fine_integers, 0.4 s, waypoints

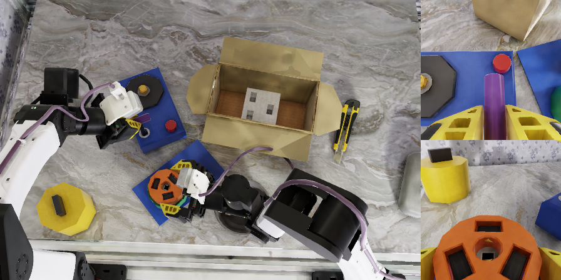R 203 115 57, 22 96 -19, 97 -23 -1, 78. L 334 197 129, 31 -64 -70, -90 -43 0, 15. Camera -3 -5 935, 35 3 -94, 4 -100 -2
20300,11502,5730,-15365,-12133,-12538,7813,33449,19711,12933,21768,-13712,9083,1541

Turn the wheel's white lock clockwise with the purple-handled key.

20299,11499,5732,-15367,-12134,-12536,3699,33820,19632,12220,21737,-13793,9294,0
